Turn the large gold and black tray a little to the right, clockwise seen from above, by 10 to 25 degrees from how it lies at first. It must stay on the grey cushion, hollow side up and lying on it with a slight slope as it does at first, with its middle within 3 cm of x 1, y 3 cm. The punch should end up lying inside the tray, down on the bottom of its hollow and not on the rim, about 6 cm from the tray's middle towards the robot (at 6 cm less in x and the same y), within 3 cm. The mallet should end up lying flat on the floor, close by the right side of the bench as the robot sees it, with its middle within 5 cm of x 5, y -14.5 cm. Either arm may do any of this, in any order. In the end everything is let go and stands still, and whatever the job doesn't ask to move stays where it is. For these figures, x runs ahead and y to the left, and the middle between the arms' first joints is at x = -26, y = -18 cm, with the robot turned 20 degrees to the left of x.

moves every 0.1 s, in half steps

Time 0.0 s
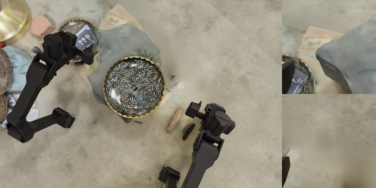C577 R575705282535565568589499455087 L439692353539552576589501454087

L503502497
L510504488496500496500
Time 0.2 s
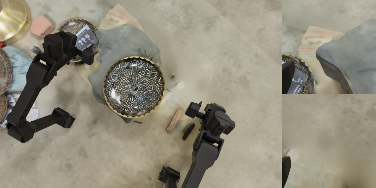C577 R575705282535565568590499455085 L439693353539553575589500454087

L521510475491498490500
L530512462487498482500
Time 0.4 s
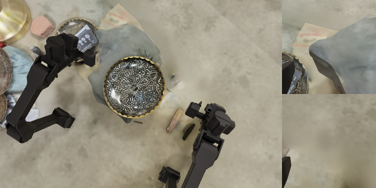C577 R575705282535565568590499455085 L442694350541554574589495455087

L539518451483498478500
L541520441480496475500
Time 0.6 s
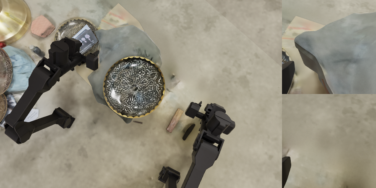C577 R575705282535565568590499455085 L446695344544555571589485456087

L543522434477494475500
L540522428476494473500
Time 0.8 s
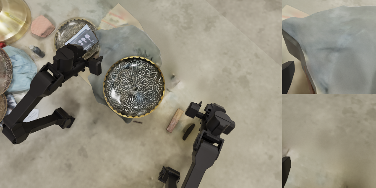C577 R575705282535565568590499455085 L450697338547556568588474460087

L537524425473494473500
L533528424471494475500
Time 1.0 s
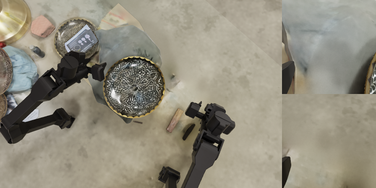C577 R575705282535565568590499455085 L454700330551558563586463465087

L526526425473494476500
L522524426474494478500
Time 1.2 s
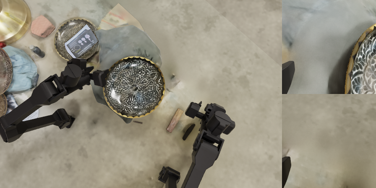C577 R575705282535565568590499455085 L457702322554559559583453470087

L516522431475492479500
L513520440478494482500
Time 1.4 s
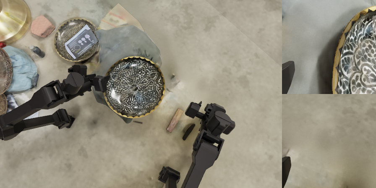C577 R575705282535565568590499455085 L458704317556560557581447475087

L508518447480496483500
L503516459484496488500
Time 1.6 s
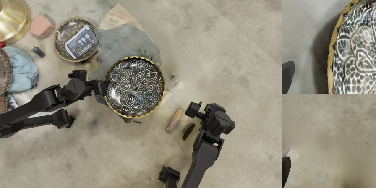C577 R575705282535565568590499455085 L459706310559561553578440482087

L501512469486496491500
L501508480493498495500
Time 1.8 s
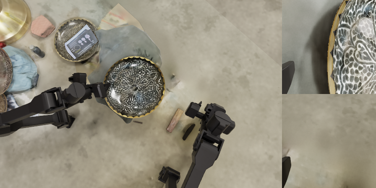C577 R575705282535565568590499455085 L459707308560561551577437485087

L500504494
hold
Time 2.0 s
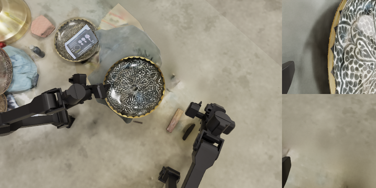C577 R575705282535565568590499455085 L459707307560561551577437486087

hold
hold
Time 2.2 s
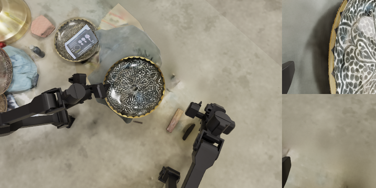C577 R575705282535565568590499455085 L459707307560561551576437486087

hold
R490500507501498504500
R460498518509494516500
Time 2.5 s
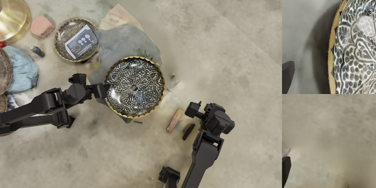C577 R574705283533565569590501456085 L459707307560561551576437486087

R421498535516488532500
R383494541518484546500
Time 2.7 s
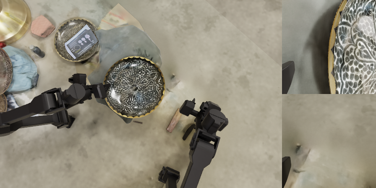C577 R564705287521564574591515461085 L459707307560561551576437486087

R361492538516480556500
R349490527510478561500
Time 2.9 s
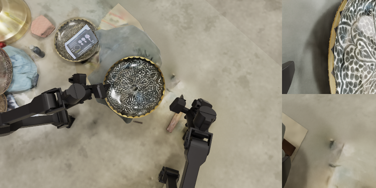C577 R550704290503563578588535468085 L459707307560561551576437486087

R348488514504478561500
R364488502499482555500
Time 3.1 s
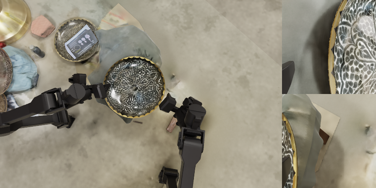C577 R535703292485561578581553475085 L459707307560561551576437486087

R393490495495484545500
R434492493496490528500
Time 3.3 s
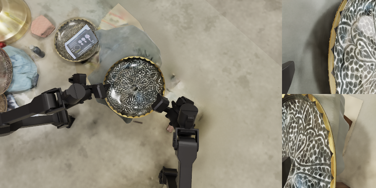C577 R525702291472559576574564477085 L459707307560561551576437486087

R475496496499496511500
R496500498
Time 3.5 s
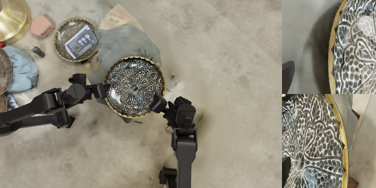C577 R523702291470559575572566478085 L459707307560561551576437486087

hold
hold
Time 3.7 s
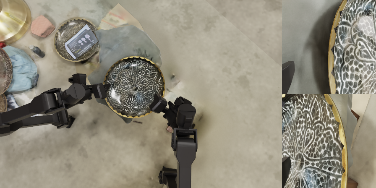C577 R523702291470558575572566478085 L459707307560561551576437486087

hold
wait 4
R497508506500500500460 L504512502500500500460
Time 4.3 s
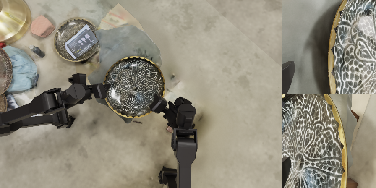C577 R523702291470558576572566478079 L459708307560561551576437486079

R492520510500500500460 L508520503499500499460
R492520510500500500460 L510518505499500499460
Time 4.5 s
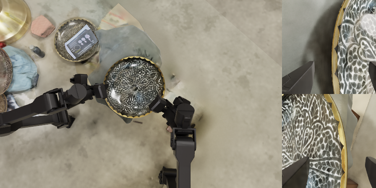C577 R522704292470558576572566478040 L460710308560561551576437486039

R494520511499500499473 L508518506500500500475
R492520512500500500495 L510524508
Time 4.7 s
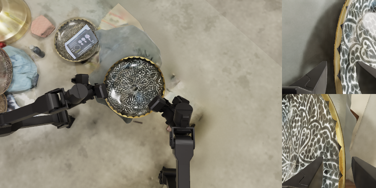C577 R522706293471559576573565478025 L461712308560561551576437486025

R495518510 L510520505
R495520510 L510520505
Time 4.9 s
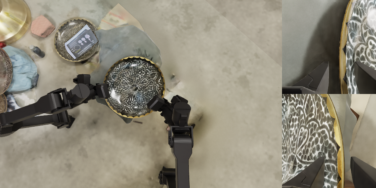C577 R521708294470558576572565478023 L461714309560561551576437486024

R491524511 L511522506
R492520510 L510522508
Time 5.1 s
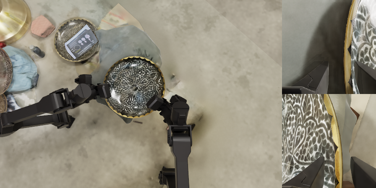C577 R520710295470558576572565478023 L462716309561561551576437486024

R497510506500500500476 L504510504500500500476
R499502501500500500476 L500504500500500500476
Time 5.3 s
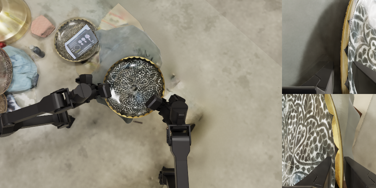C577 R519710295469558575572566479008 L463715310562560551575435485011

R500500500499498501489 L499504499500500503486
R506502500499502499495 L499508501500498503493
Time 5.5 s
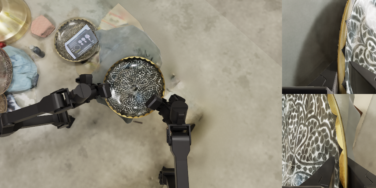C577 R519710295468558575572567479005 L464715309562559551574435485008

R506504500499502499495 L499506501500500503493
R503502500499502499495 L499508501500500503493
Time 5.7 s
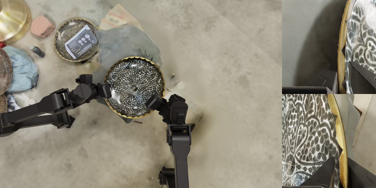C577 R519710295468558575572566479005 L464715309562559551574434485008

R500492503 L495494507
R497476506501506499495 L492480512
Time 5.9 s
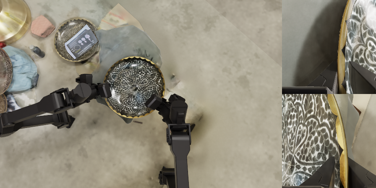C577 R519710295469559574572566477005 L463715310562560550575435486008

R490480507501508499495 L488480522
R484484509503508500495 L485488528
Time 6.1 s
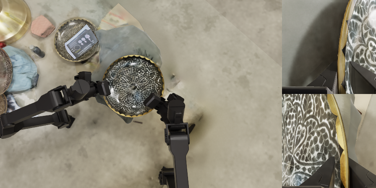C577 R517708296472559575571566475005 L462713312562561550575435486008

R485492511501510499495 L485494528501502501493
R484492509501510499495 L486492529
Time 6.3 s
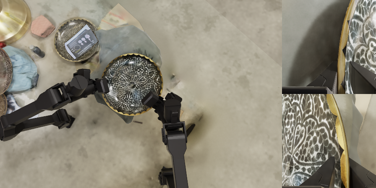C577 R516708297474560576571565473005 L461713314562561549575436485008

R484490509501510499495 L484488530
R488492508501508501495 L488490525
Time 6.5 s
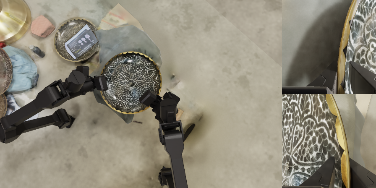C577 R514708298477560577570565471005 L460712316563561548575435485008

R485496508501506501495 L488496525
R484496509503508500495 L486496529
